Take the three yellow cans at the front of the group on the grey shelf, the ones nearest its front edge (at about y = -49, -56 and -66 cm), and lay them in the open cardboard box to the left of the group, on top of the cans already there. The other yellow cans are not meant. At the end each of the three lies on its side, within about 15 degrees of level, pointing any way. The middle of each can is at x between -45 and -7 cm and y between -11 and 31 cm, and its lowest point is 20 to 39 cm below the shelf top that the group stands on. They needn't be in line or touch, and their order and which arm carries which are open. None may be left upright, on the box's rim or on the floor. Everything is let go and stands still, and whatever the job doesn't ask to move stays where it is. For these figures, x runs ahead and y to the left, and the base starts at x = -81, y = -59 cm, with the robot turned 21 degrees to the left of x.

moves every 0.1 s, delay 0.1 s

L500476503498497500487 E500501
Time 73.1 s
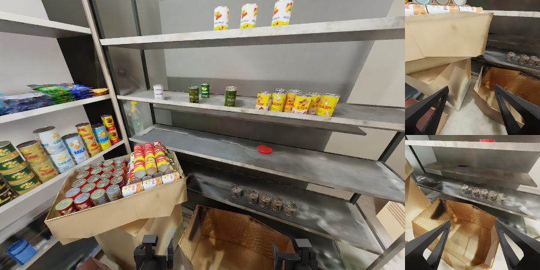C527 R582655324502537593600498499089e574645166 L460654328503535594600498497089e463646169 E500527

L499455506495494500487
L499436515497493500493
L501435521498493500500e508518550
L500440524497493501500e508518561
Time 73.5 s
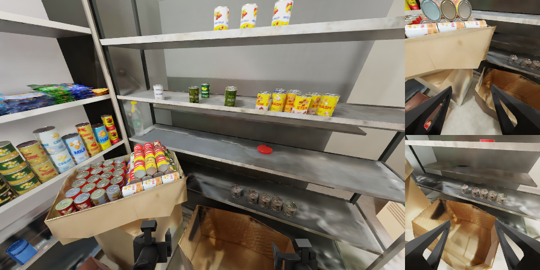C527 R582655324502537593600498499089e574645166 L459638330496542591600498506076e466649177 E500527

L501446523497494501500
L501460517498496500500e391503557
L504456518495497502500e364493578
L502441522493494504500e377480591
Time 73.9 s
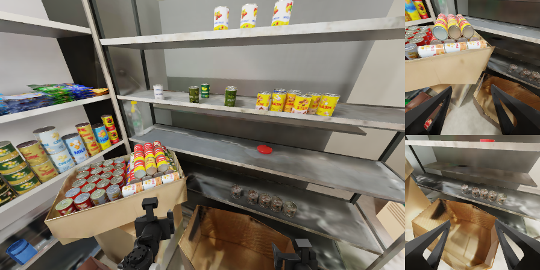C527 R582655324502537593600498499089e574644166 L460623336491542590599495512076e460652193 E500527

L505424528497497503500e399468596
L501455515494497505500e424471564
R500496499 L500452516496499505500e444468557
L500470512495499505500e468468534
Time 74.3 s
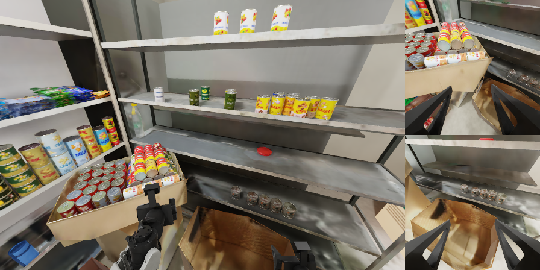C527 R581663325501537593600498500089e574647166 L460616340486546588598496518076e439654209 E500527

L501458516500501503500e486466528
L500470511498499502500
L504462513501501501500
L503473509497499502500
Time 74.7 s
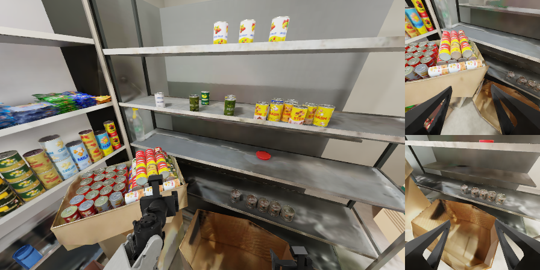C527 R582669325502537593600498499089e574644166 L463610346486545588599498516076e434651220 E500527

L504461513501501501500
R499502500 L502471509497499501500
L503461513501501501500
L502472509499500501500
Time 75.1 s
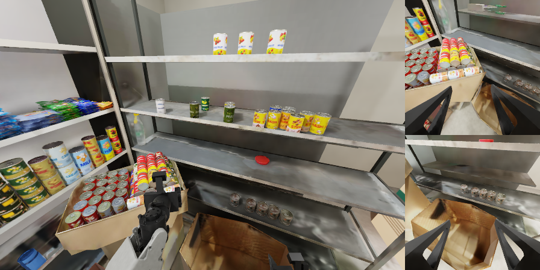C527 R582679325502537593600498499089e573646166 L465610349487544589599497515076e434652223 E500527

R500503500 L501482506496499501500
R500503500 L502472510499500501500
R500503500 L502476508497499501500
R499503500 L502460513501500501500
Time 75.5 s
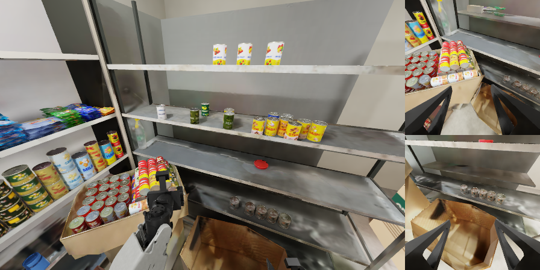C527 R581690325503537593600498498089e570648168 L465613353488546588599497514076e434653227 E500527

R500503499 L501470509497499501500
R500503499 L501461513501500501500
R500503500 L501472509499500501500
R500503500 L500483505496499502500
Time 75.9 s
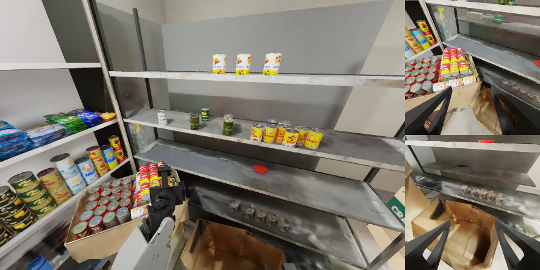C527 R580698328501537593600498500089e572645173 L465608358486544589599497517076e437650231 E500527

R500503500 L500471509499500501500
R500503499 L501476508497499501500
R499503499 L501460513501500501500
R500503500 L501470509498500501500
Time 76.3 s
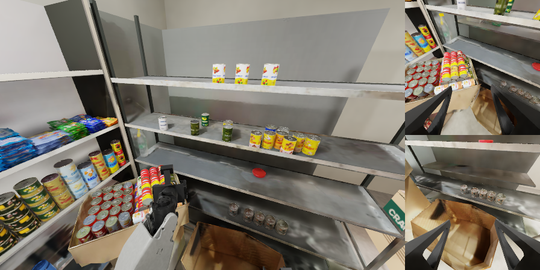C527 R580708326502537593600498499089e571647176 L467610360487545588599497516076e438650234 E500527

R500503500 L499460513500500501500
R500503500 L498471509497499502500
R500503499 L499461514500500501500
R500503499 L500471509497500501500
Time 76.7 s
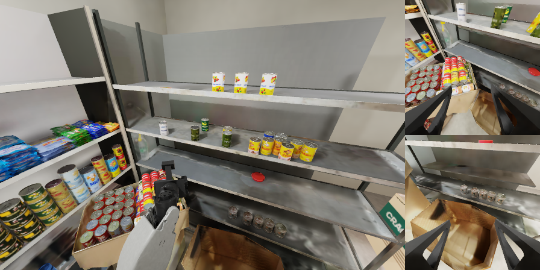C527 R583721326502537593600498498089e573651179 L470611364487545588599498516076e441652238 E500527

R500503499 L499460513500501501500
R500503500 L498471509497499502500
R499503500 L497461513500500501500
R500503500 L497471509496499501500
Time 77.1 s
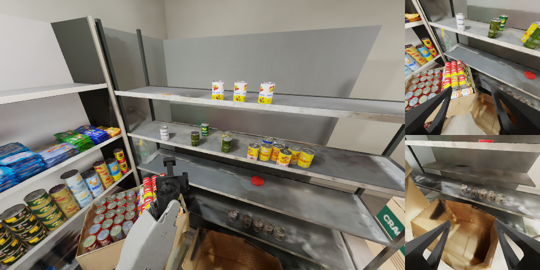C527 R581729325502537593600498498089e570651183 L468608367487545589599498515076e438649241 E500527

R500502499 L497460513500500501500
R500503499 L497470509497499502500
R500503499 L496460513500500501500
R500503500 L497470508496499501500
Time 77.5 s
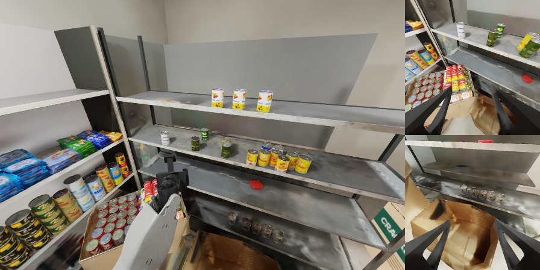C527 R581740323503537593600498497089e568654186 L469608369489544589599497514076e437650244 E500527

L497483505496499502500
R500502500 L497494501496499502500
R499502499e500497504 L498500500497499501500e499497499
R499505499e500504500 Le499503502
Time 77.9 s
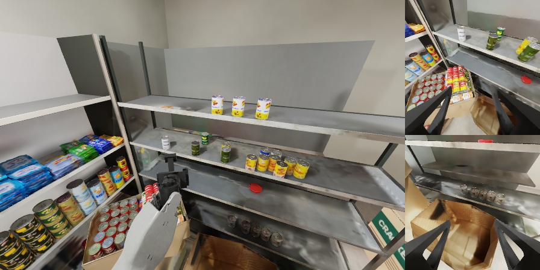C528 R580749325502537593600498498089e569658193 L467613371487546588599498516076e437652244 E500527

R500508497e500507498 Le498506503
R501506498e500508496 L498501501e496507504
R501502500e500509495 L498501501e496507504
Re500509494 Le496508504
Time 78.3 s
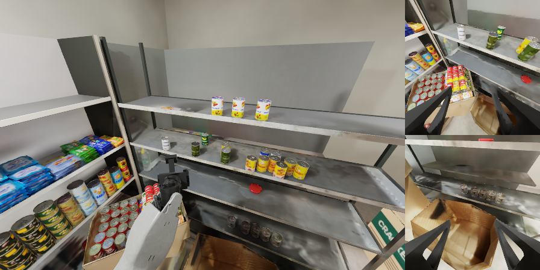C528 R580753324502537593600498498089e569658194 L468615371487547587599498516076e438653244 E500527

Re500509493 Le496508504
Re500509492 Le496508504
Re501509492 Le496508504
Re501508492 Le496508504
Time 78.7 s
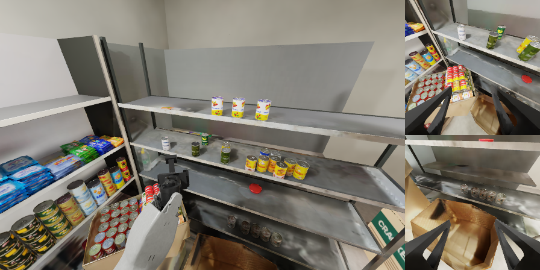C528 R580753324502537593600498498089e568658194 L467615371487547587599498516076e438653244 E500527

Re501508492 Le496508503
B502500493
B504501488
B506501483
B507501481
B507502481
B507502481
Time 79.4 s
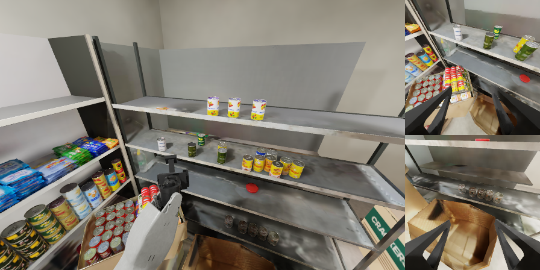C527 R582751324504537593600498496089e568656195 L471613373488547587599499514076e439650247 E500527

B508502482
B508502482
B508502482
B508502481
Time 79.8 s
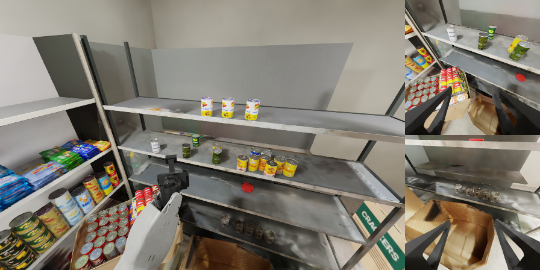C527 R582752323503537593600498497089e569657194 L470614371487547587599499515076e439652245 E500527

B508502481
B508502481
B508502482
B507503482
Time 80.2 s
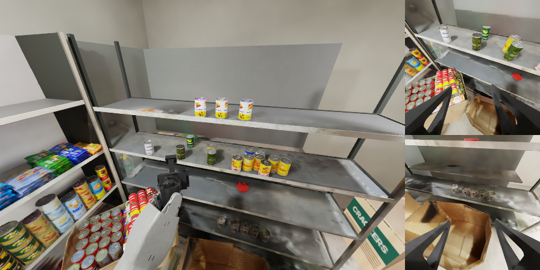C527 R582752324503537593600498498089e569658194 L469614372487547587599499515076e439652245 E500527

B507503482
B507503481
B508502481
B508502481
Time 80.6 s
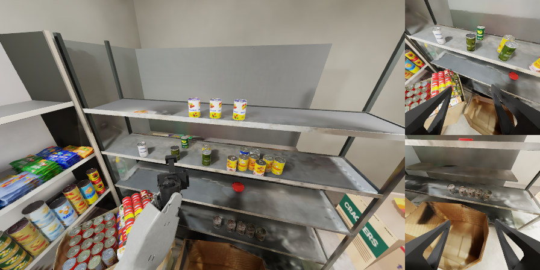C527 R581751323502537593600498498089e569657193 L468613370487547587599499516076e439651243 E500527

B508502481
B508502482
B507502482
B507502482
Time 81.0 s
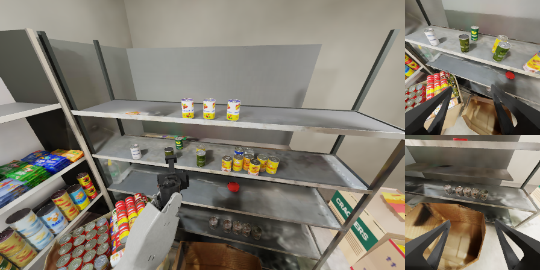C527 R582754323504537593600498497089e568660193 L470616372488547587599499514076e438654245 E500527

B507502481
B508502481
B508502481
B508502482
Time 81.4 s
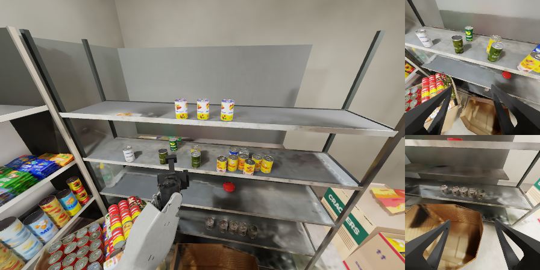C527 R584747322503537593600498498089e571653193 L471609370487547587599499515076e441647243 E500527

B508502482
B508502482
B507501481
B507501481
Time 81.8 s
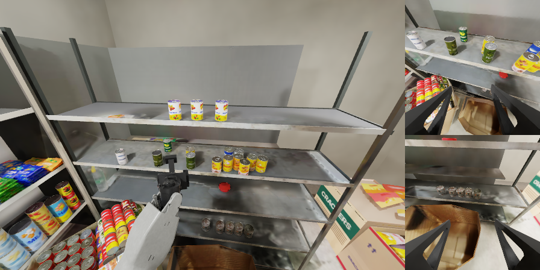C527 R583754325503537593600498497089e570659195 L471615373487547587599499515076e440653246 E500527

B507501482
B508501482
B508501482
B508501481
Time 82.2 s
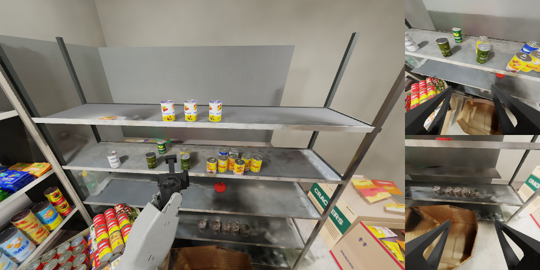C527 R582750324503537593600498498089e569655195 L469612372487547587599499515076e439650245 E500527

B508500481
B508500481
B508500482
B508500482
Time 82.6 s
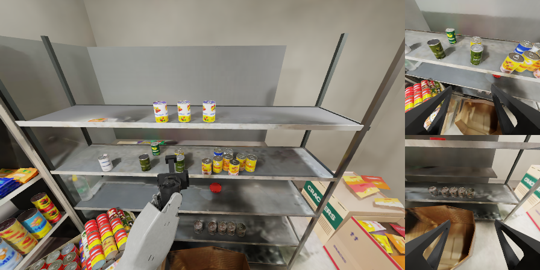C527 R582752325503537593600498498089e570658195 L470614372487547587599499515076e439652246 E500527

B508501482
B508501482
B508501481
B508500481
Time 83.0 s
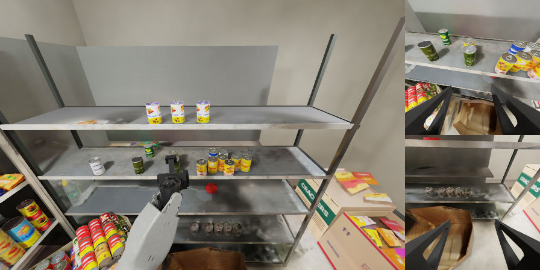C527 R584755321503537593600498498089e571660192 L471617369487547587599499515076e441655242 E500527

B508500481
B509500481
B509500482
B509501482
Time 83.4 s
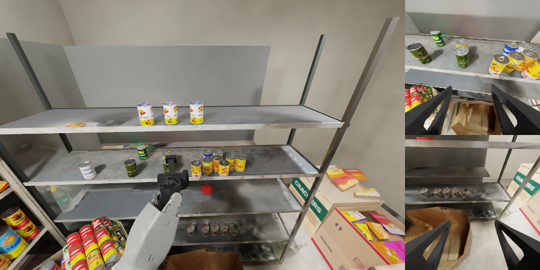C527 R582757323503537593600498497089e569662194 L470619371487547587599499515076e439657245 E500527

B508501482
B508501481
B508500481
B508500481
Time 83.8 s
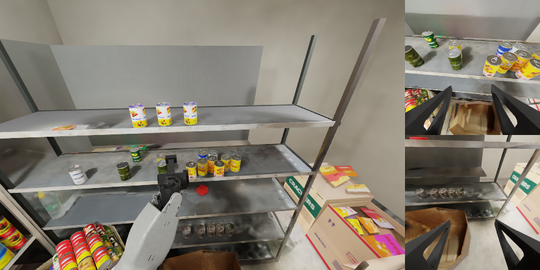C527 R581748323503537593600498497089e568653194 L469610371487547587599499515076e438648244 E500527

B508500482
B508501482
B508501482
B508501481
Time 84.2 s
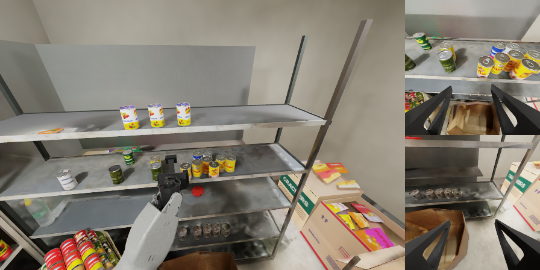C527 R581748323503537593600498497089e568653194 L469610371487547587599499515076e438648244 E500527

B506500487
B505500493
hold
hold
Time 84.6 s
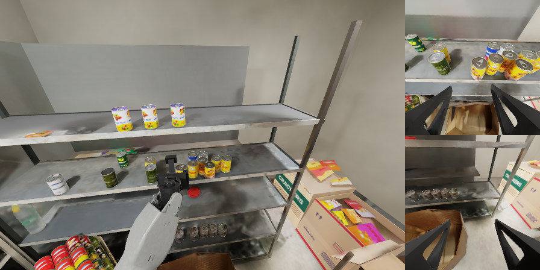C527 R581753325502537593600498499089e571659195 L468615371486547587599499517076e439653243 E500527

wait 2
L497507504504506500500
L495516509508513500500
L487524512510516502500e421477479
L484528513511517502500e420471478
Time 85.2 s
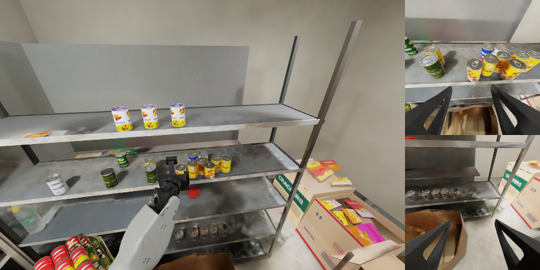C527 R581753324502537593600498499089e571659195 L469618373497541591600496505076e428650241 E500527

L487519510509513502500e439475485
L490518511509513502500e447475488
L490516511508512502500e459478491
L490514510506509502500
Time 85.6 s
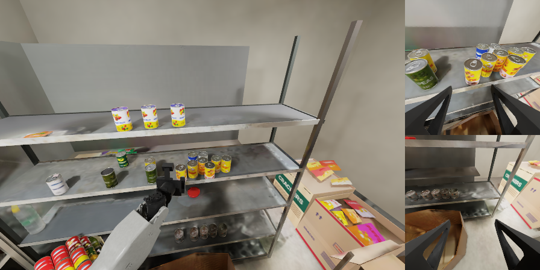C527 R581753324502537593600498499089e571659195 L467625377513530594599498487076e410643237 E500527

L494507506504504501500
L500504505503504500500
L503502506503505499500
L500502507503505500500
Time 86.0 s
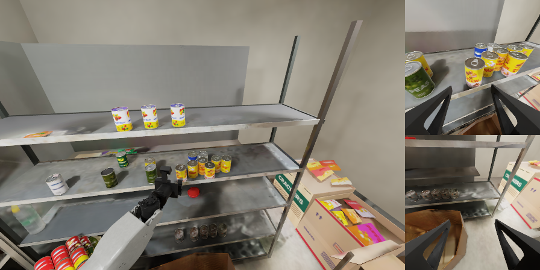C527 R581753324502537593600498499089e571659195 L466628379519526595598498481076e405640236 E500527

L498500508504504501500
L499499508504504500500
L501500508503505500500
L500500506503503500500
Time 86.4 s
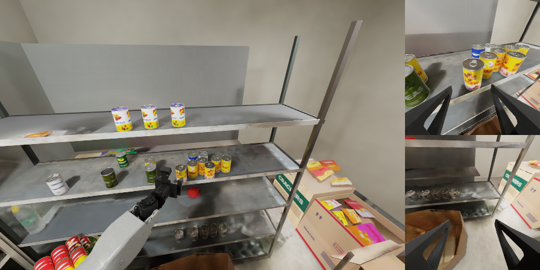C527 R581753324502537593600498499089e571659195 L466629382526522594597499474076e403639237 E500527

L499498503
L500498501
L501498500
L501498500
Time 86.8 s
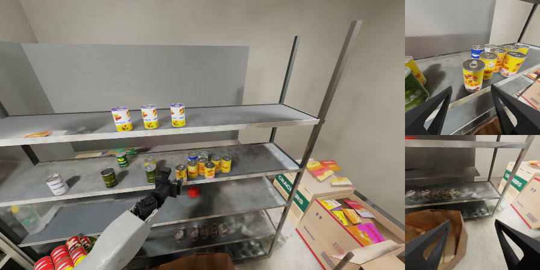C527 R581753324502537593600498499089e571659195 L466629383527520594596500473076e402638237 E500527

L501498500
L501498500
L501498500
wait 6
L504501510
L508503519499501500500
L508502526
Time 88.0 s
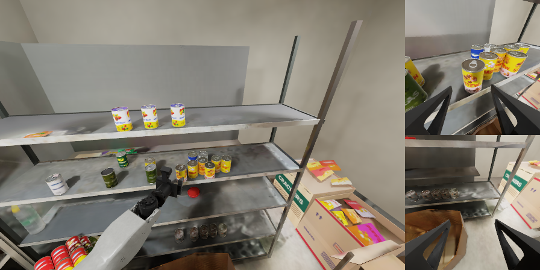C527 R581753324502537593600498499089e571659195 L467631385527521594596500472076e403638239 E500527

L508499527
L506500524
L507502521
L505501515
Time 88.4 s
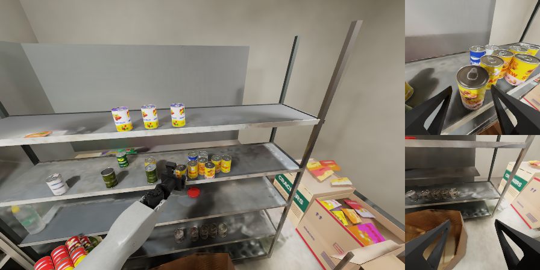C527 R581753324502537593600498499089e571659195 L471632396528521594596500471076e408639247 E500527

L502500509
L501498504500500500460
L500499501500500500460
L500499500500500500460
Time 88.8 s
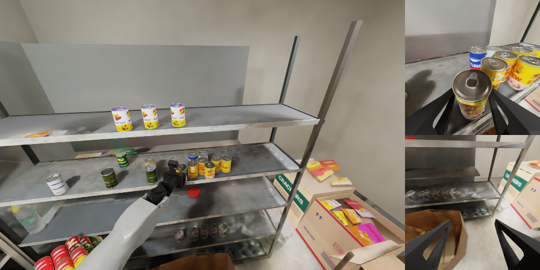C527 R581753324502537593600498499089e571659195 L471632398528521594596500471057e410639250 E500527

L499500500500499500460
L499500500500500500460
L500499500500500500460
L500497500e504501499
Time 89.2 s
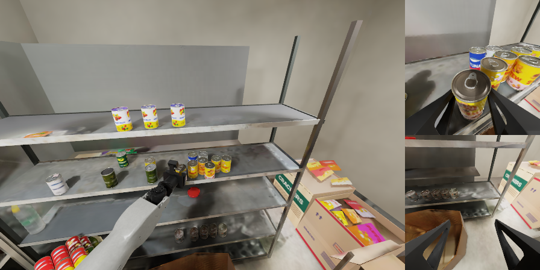C527 R581753324502537593600498499089e571659195 L471632398528521594596500471057e410639250 E500527

L500495500
L501483498
L499472497
L495472484
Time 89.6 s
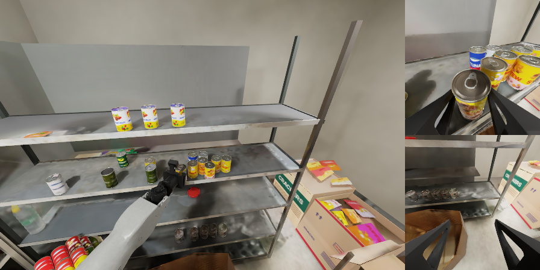C527 R581753324502537593600498499089e571659195 L472631397528524593596500471057e410639249 E500527

L490474473
L492484467
L493498465499505500490
L491499464500508500490
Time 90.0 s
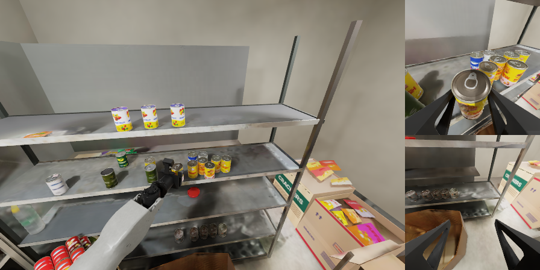C527 R581753324502537593600498499089e571659195 L468625386530523593595499470057e403637241 E500527

L489495466501509500490e474489469
L486493467502508501490e474487469
L490496465501509500490
L494498464501510500490
